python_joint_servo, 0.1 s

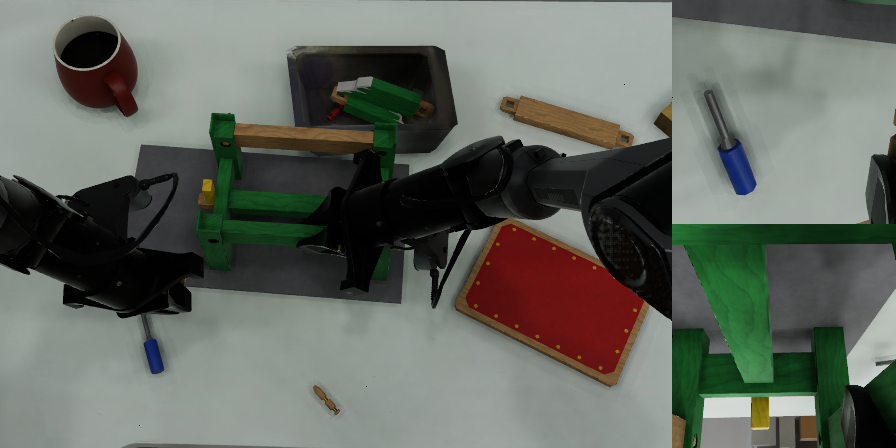R joints 30 143 -77 88 33 46, 343 54 88, 6 69 -72, -100 8 -1, 14. L joints -5 120 -41 -66 25 52, 271 187 94, 5 -43 -90, 7 -90 44, 6. Camera -23 23 955, 40 1 -92, 2 -100 0
right.servo_j([0.520, 2.493, -1.350, 1.542, 0.574, 0.801])
right.gripper.move(0.014)
left.servo_j([-0.094, 2.093, -0.719, -1.154, 0.440, 0.902])
left.gripper.move(0.006)

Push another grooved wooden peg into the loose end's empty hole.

right.servo_j([0.525, 2.494, -1.341, 1.541, 0.572, 0.807])
right.gripper.move(0.000)
left.servo_j([-0.118, 2.110, -0.750, -1.179, 0.492, 0.948])
left.gripper.move(0.000)
